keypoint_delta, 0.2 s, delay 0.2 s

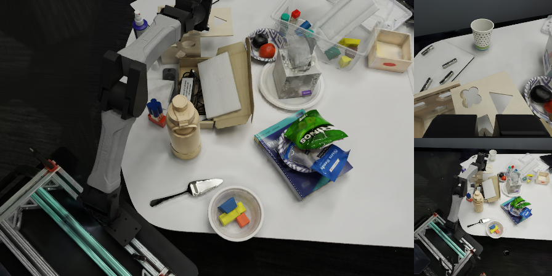R -18 804 793, 28 57 77, 94 0 -34, 0. Camera 978, 0 90 43, 100 1 0

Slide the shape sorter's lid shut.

R514529539495503500503502497
